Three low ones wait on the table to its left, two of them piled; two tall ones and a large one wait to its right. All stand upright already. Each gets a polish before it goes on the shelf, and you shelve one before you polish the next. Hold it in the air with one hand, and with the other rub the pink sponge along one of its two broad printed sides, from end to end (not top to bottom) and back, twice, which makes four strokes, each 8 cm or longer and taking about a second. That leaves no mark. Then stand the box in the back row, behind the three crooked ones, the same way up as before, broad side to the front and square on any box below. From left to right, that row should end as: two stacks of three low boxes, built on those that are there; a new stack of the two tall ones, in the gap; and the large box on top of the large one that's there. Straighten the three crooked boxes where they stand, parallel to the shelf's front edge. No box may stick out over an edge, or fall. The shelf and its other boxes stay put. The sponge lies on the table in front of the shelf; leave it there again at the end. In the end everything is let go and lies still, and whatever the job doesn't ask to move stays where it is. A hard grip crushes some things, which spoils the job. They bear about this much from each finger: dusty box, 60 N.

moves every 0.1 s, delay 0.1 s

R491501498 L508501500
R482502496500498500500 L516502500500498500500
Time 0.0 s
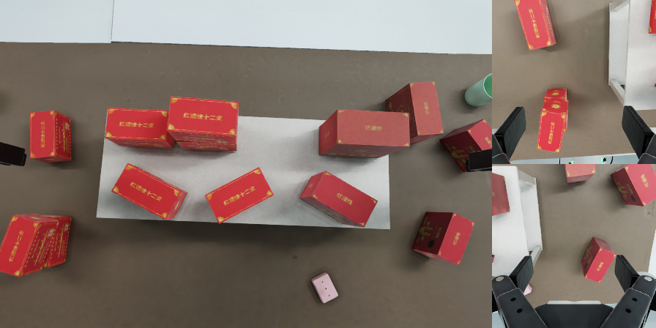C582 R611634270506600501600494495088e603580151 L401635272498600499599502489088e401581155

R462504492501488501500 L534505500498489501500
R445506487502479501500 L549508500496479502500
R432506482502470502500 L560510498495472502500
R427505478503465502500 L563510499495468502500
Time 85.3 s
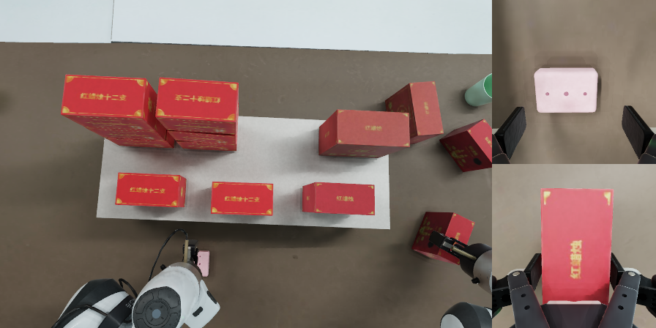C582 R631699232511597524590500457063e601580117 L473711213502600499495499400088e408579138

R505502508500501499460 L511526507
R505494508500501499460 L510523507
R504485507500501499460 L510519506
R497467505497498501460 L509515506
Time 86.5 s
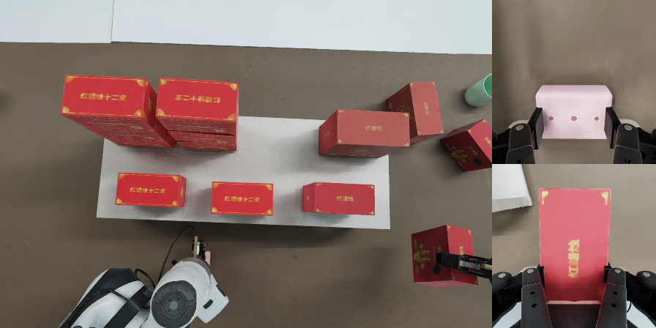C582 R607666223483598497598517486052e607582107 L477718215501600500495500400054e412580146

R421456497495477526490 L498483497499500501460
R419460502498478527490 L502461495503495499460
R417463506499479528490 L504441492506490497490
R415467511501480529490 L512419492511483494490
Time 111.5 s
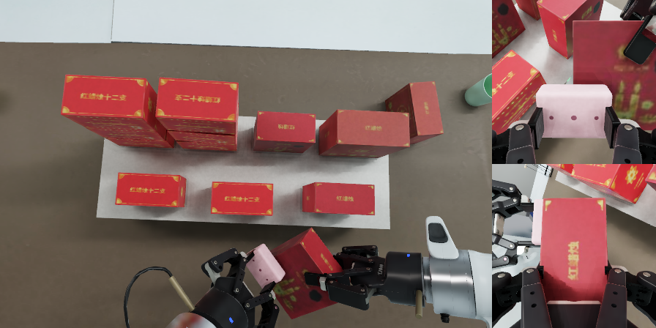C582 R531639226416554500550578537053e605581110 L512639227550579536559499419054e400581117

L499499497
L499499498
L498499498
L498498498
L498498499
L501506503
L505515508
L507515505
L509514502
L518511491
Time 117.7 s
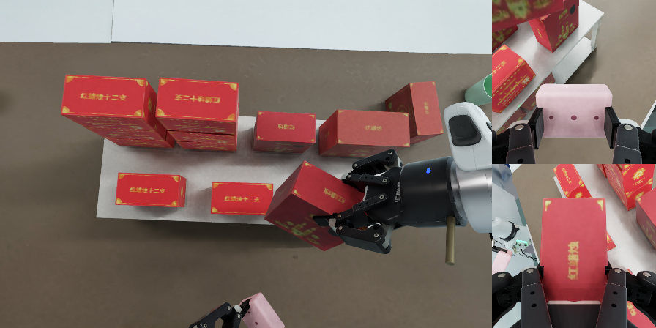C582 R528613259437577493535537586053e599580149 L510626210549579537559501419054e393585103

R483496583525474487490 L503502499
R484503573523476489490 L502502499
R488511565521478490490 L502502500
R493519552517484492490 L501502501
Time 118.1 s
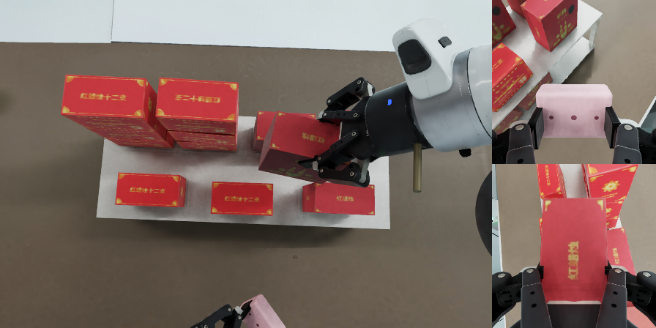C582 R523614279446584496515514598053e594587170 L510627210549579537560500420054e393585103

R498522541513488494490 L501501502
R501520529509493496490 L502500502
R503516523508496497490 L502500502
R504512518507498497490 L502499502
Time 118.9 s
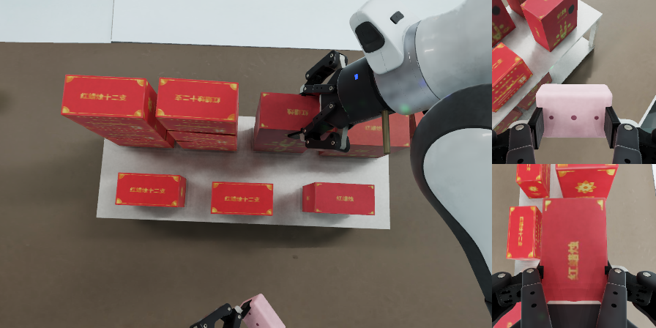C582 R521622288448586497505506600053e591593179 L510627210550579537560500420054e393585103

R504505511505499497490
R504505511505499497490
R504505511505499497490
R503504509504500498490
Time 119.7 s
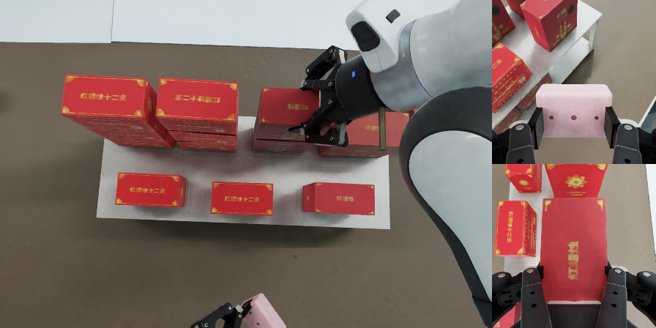C582 R522624290451587501505502600053e591593179 L510627210550579536560499420054e393585104

hold
hold
hold
hold
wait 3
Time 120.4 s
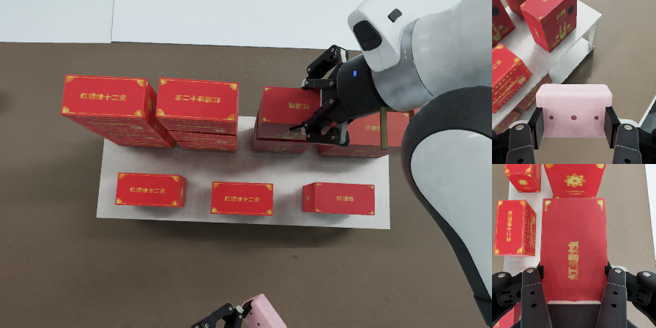C582 R522624291451587501505502600053e591593179 L511627210550579537559500420054e393585104

hold
R500502498
R499503499
R499504499
R500503499
R500502499500500500535
R501500499500500500535
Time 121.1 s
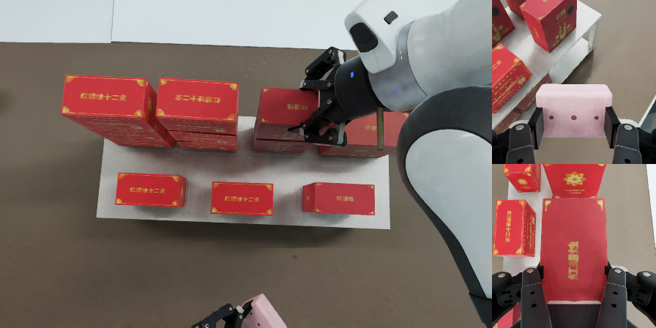C582 R522625291451587501505502600053e591593179 L511627210550579537559500420054e393585104

R501498498500500500535
R501497498500499500528
R503491498500499500516
R505484499499499500505
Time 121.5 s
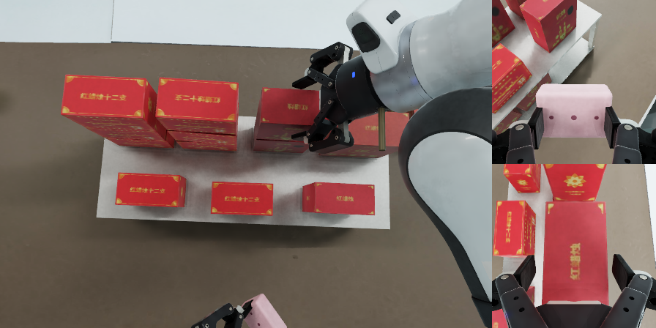C582 R522623291450587502505501600088e591593179 L511627210550579537559500420054e393585104

R513470499499501500500
R520459500
R532459503501509501500
R541464507502515502500
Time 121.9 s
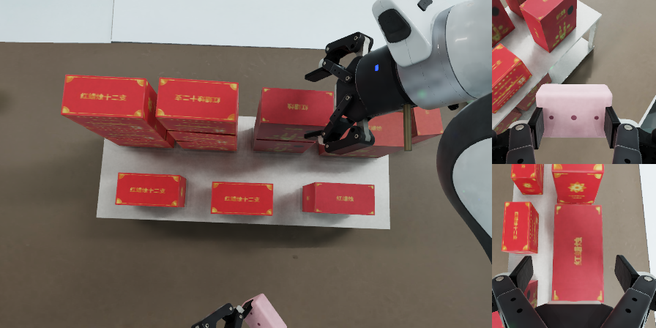C582 R527612290450586505507498600088e593592177 L511627210550579536559500420054e393585104

R555482508504523503500
R567494507505529505500
R576512502504533505500
R581525495503535506500
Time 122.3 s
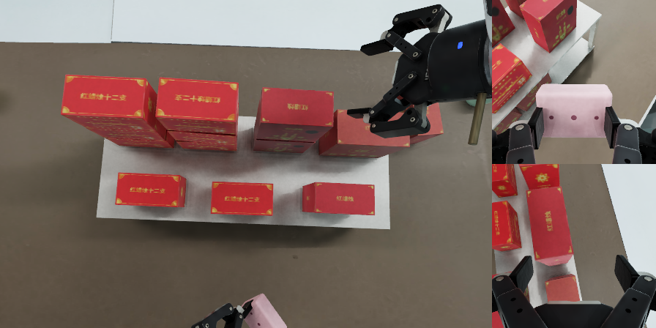C582 R546605297451584525532490594088e597587168 L511627210550579536559500420054e393585104

R581537493501536506500
R579543494500537507500
R576549498499536506500
R574552503498536505500
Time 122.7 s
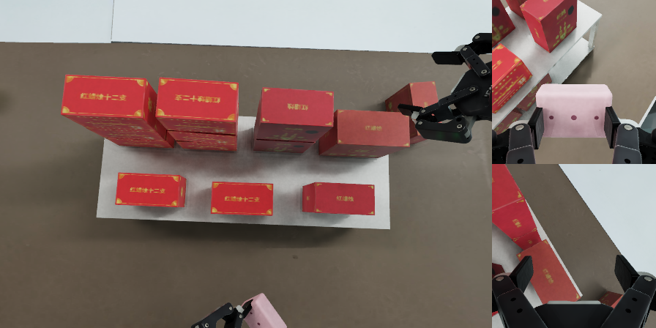C582 R570614299460580545564489576088e602580153 L511627210550579537560500420054e393585104

R571555508497536504500
R569557512496535504500
R564560516494535504500
R561562520493534504500
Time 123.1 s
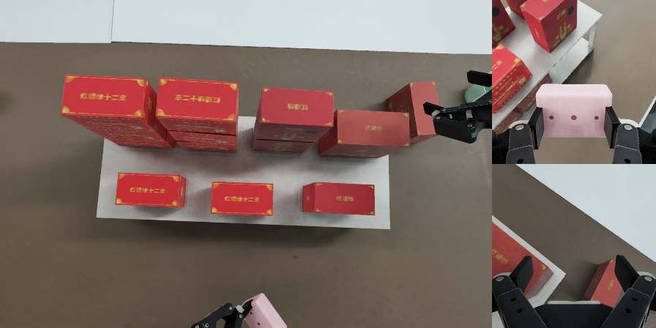C582 R592630303476580555587492550088e603579149 L511627210550579537559500420054e393585104

R556566524491534503500
R552571529490534503500
R546576530491528503500
R541579530493522503500
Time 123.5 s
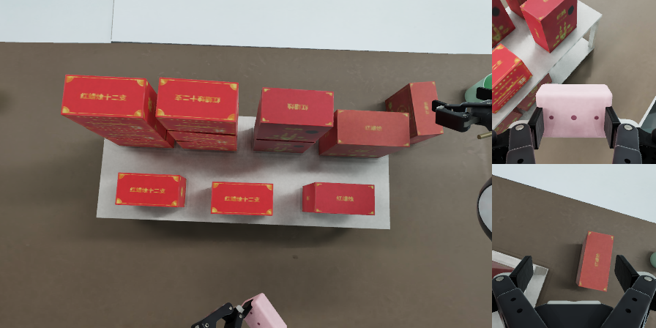C582 R605647306490584554597497523088e604581154 L511627210550579537559500420054e393585104

R534575526495514502500
R528570522497509501500
R520558516498506501500
R513548511499504501500
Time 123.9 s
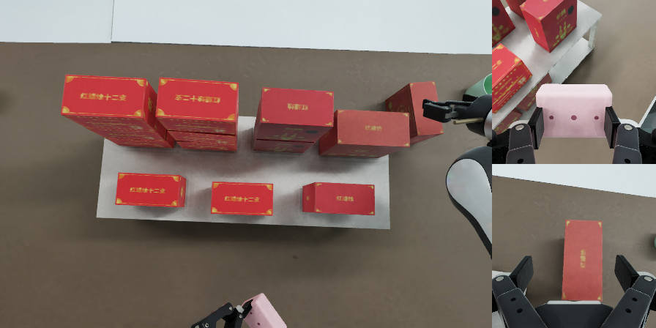C582 R615671313496586550599498510088e605585167 L510627210550579537559500420054e393585104

R508535507500503502500
R505527505500502502500
R504521504
R503519504
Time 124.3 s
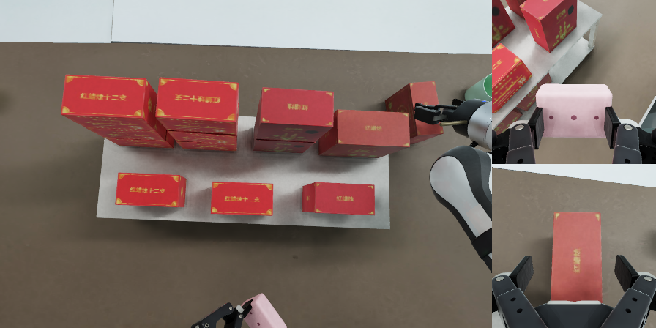C582 R617679313497586550600498509088e605587171 L510627210550579536559500420054e393585104

R503515505
R503512505
R502509506
R502508506
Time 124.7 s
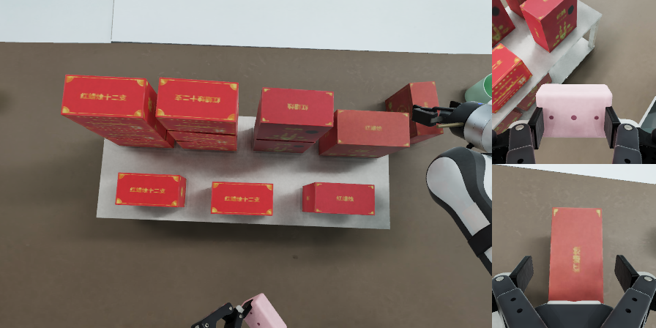C582 R617681313497586550600498509088e606588172 L510627210550579537559500420054e393585104

R502507505
R502508505
R502507505
R502505505
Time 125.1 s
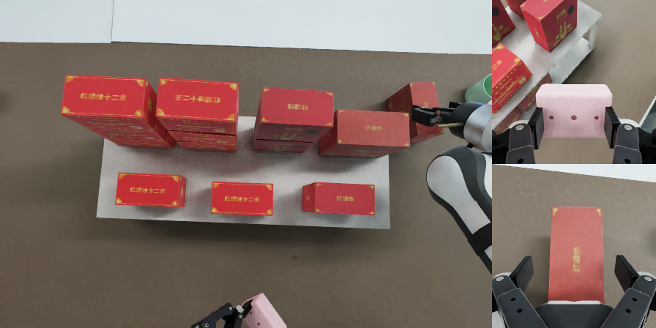C582 R617683313496586550600499508088e606588173 L510627210550579537559500420054e393585104

R501502505
R501499504
R500498503
R500498501
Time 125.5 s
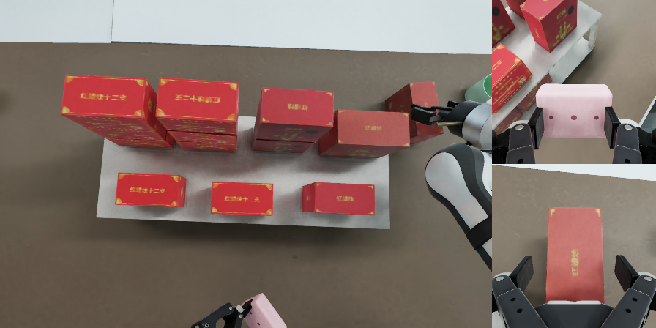C582 R617683315496586551600500508088e606589174 L510627210550579537559500420054e393585104

hold
hold
hold
hold
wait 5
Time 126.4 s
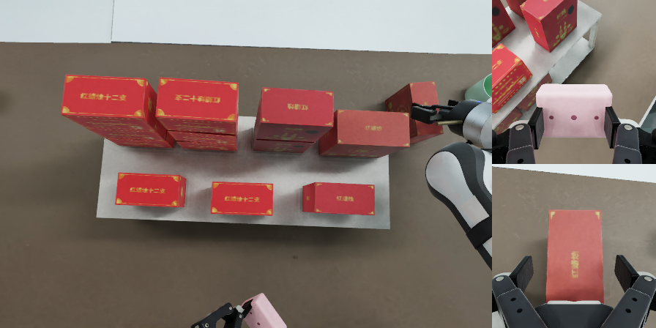C582 R617683315496586550600500508088e606589174 L510627210550579537559500420054e393585104

hold
R501512499
R501524499
R501533499
R501537501
R500530502
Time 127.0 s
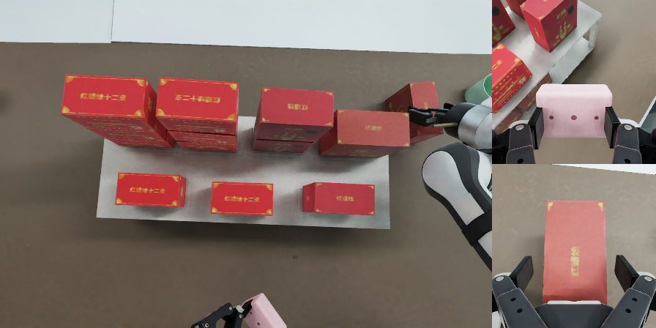C582 R618690314496587549600500508088e606590176 L510627210550579537559500420054e393585104

R499521502
R498510502502500500492
R498501501502500500492
R498497500502500500460
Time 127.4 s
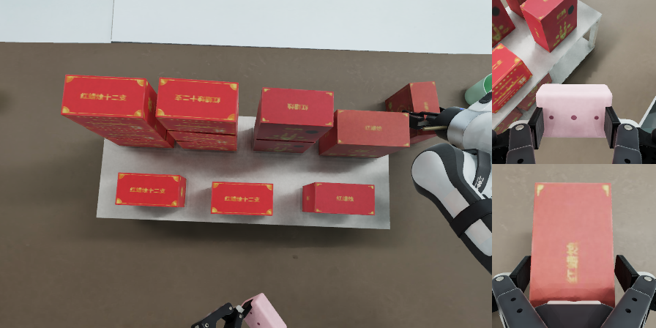C582 R618696315496587549600500508080e606592179 L510627210550579537559500420054e393585104

R498495500502500500460
R498495500502500500460
R499496500502500500460
R499488499502500500460
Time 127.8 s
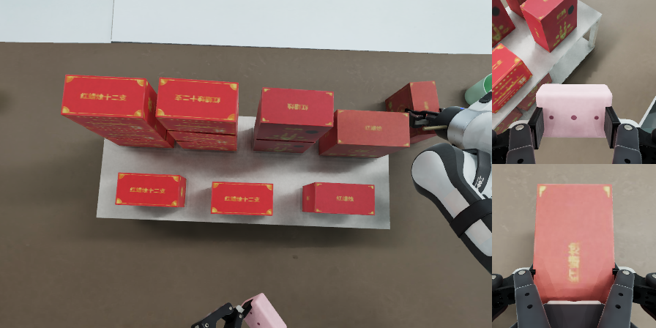C582 R618695315496587549600500508063e606592179 L510627210550579537559500420054e393585104

R499479499502500500460
R499459495502500500460
R498439492502500500460
R498418481501500501490
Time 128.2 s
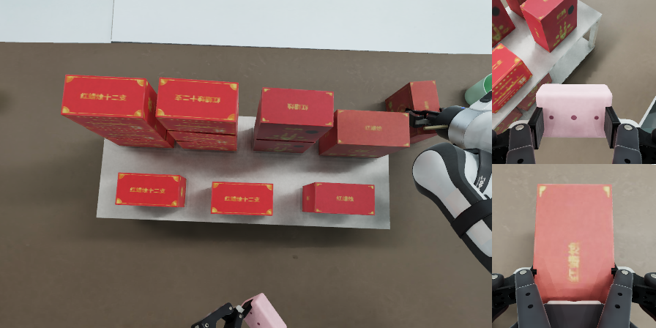C582 R617692315495587549600500509062e606590176 L510627210550579537559500420054e393585104

R498405470501499502490
R497405453498497506490
R497412440496496509490
R495426427495494512490
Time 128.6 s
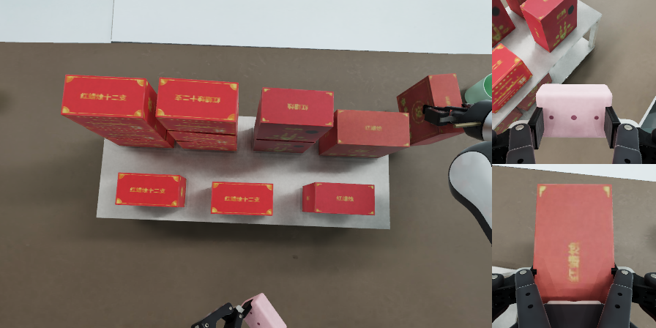C582 R616668306488588545599507512062e606584163 L510627210550579537559500420054e393585104

R495439420496493513490
R493453413496492513490
R492463409496492514490
R488469407496493514490
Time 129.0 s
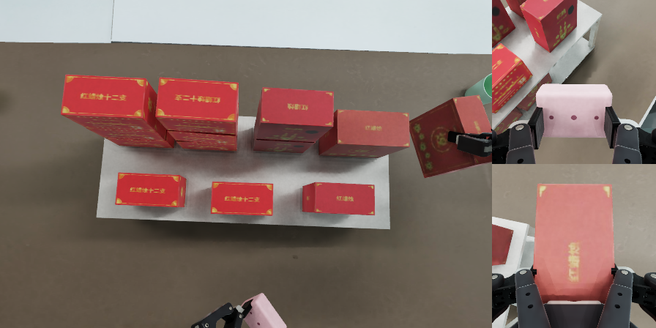C582 R614653284472589537595522520062e606579144 L510627210550579537559500420054e393585104

R485471407496493515490
R477470409497493515490
R471469411497494515490
R460467417497494515490
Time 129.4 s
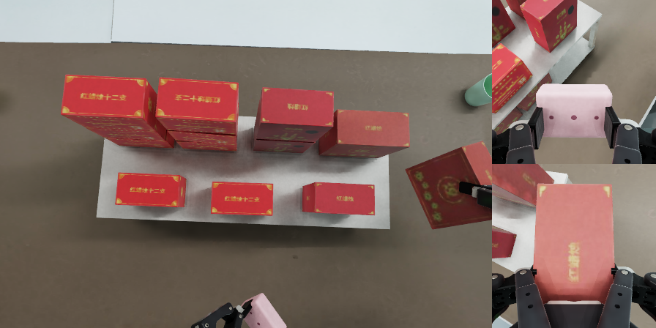C582 R609646258455585527588538527062e606579126 L510627210550579537559500420054e393585104

R452465422497494515490
R442464432497494515490
R435464441497495516490
R427465454496495516490
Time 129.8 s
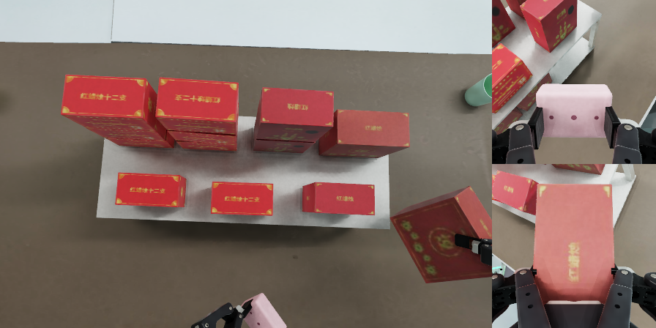C582 R594636238440578518578553533062e605581112 L510627210550579537559500420054e393585104

R421466464496495515490
R416471472495496515490 L500502503
R414476477494496515490 L500504507
R414487481494496515490 L500509515
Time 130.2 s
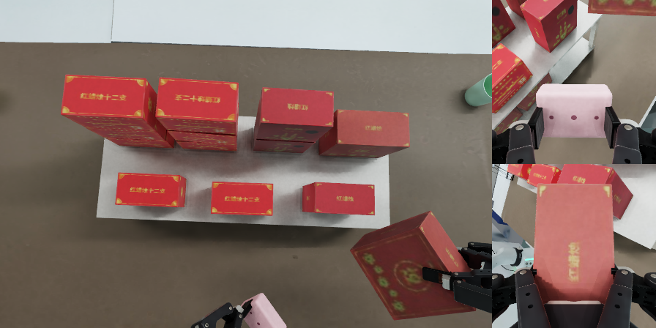C582 R569627230427568509565566538062e606583105 L510627210550579537560500420054e393585104

R416496483494496515490 L501513523
R426509490494498513490 L502517530
R435519495495499511490 L504518535
R450525501496501507490 L505517535
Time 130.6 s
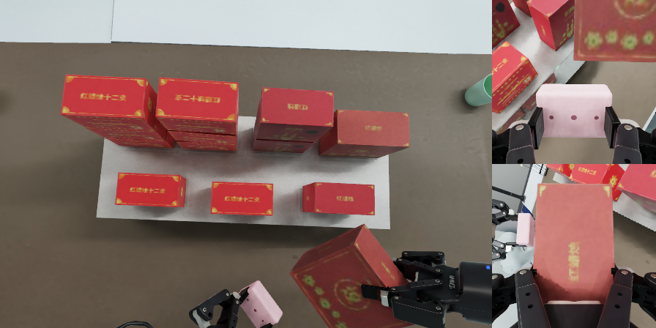C582 R544627225418557500552576539062e607583106 L509631216549579536561499420054e395584107

R462526505497502504490 L506516533
R474521507498502502490 L506511527
R481515506499502502490 L506508522
R486510506500503502490 L505505516
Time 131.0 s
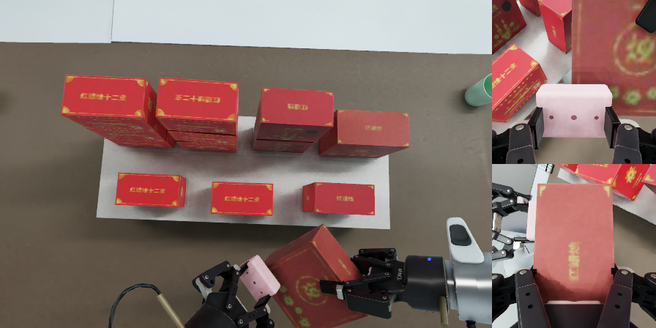C582 R534636226416555498550578538062e607581110 L510635224549580536560499420054e398582113

R488508505500503502490 L505503513
R491504503500503501490 L504501509
R494501502 L503500507
R495498502 L503499506
